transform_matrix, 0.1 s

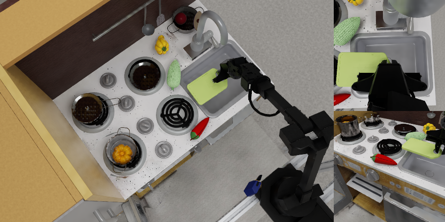R 393 -90 57, 38 -1 -92, -4 -100 0, 10. Camera 198 284 1070, 19 -16 -97, -62 -79 1
matrix: 0.922 -0.041 0.385 0.393 -0.040 -0.999 -0.011 -0.090 0.385 -0.005 -0.923 0.057; gripper: 0.010

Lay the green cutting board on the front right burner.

matrix: 0.922 -0.006 0.387 0.395 -0.007 -1.000 0.001 -0.048 0.387 -0.003 -0.922 0.058; gripper: 0.000
